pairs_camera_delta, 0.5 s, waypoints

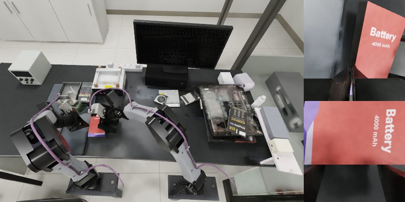R -243 129 862, -73 43 54, -6 -82 57, 86. L -354 127 851, 39 -1 92, 81 -48 -34, 0. Camera 834, 1 -56 -83

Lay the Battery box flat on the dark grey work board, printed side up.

R: position x=-79 y=+20 z=-29 rotation rx=-0.2 ry=-0.4 rz=+2.9 grip=+1 | L: position x=-54 y=+13 z=-8 rotation rx=+3.1 ry=+5.1 rz=+1.5
